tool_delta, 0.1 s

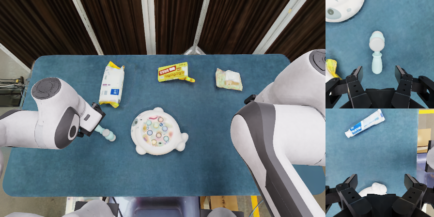R 258 557 148, 2 100 -3, -5 -3 -100, 85. L -280 736 209, 0 100 0, -51 0 -86, 59. Camera 856, 0 93 36, 100 -1 0

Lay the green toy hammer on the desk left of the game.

done
